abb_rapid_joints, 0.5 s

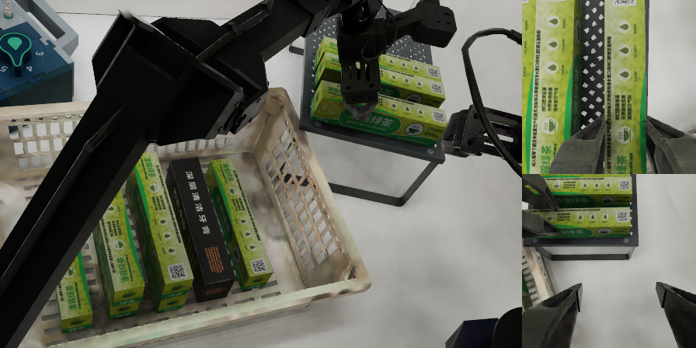R joints 38 -44 53 -35 63 65, 223 -247 267, 59 -16 -79, -26 -96 0, 69. L joints -45 44 -36 -23 70 64, 366 -180 174, -11 -42 -90, -97 24 0, 26. Camera -118 201 713, 54 -31 -78, -18 -95 26
T_ROB_R: MoveAbsJ [38.0,-44.3,52.8,-34.6,62.6,65.3], vmax, fine, tool0;
T_ROB_R: g_MoveTo 69.0;
T_ROB_L: MoveAbsJ [-44.8,43.7,-36.1,-23.4,70.1,64.5], vmax, fine, tool0;
T_ROB_L: g_MoveTo 26.1;

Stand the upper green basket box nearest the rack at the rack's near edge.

T_ROB_L: MoveAbsJ [-44.9,43.7,-35.3,-23.6,69.5,64.7], vmax, fine, tool0;
T_ROB_L: g_MoveTo 48.7;
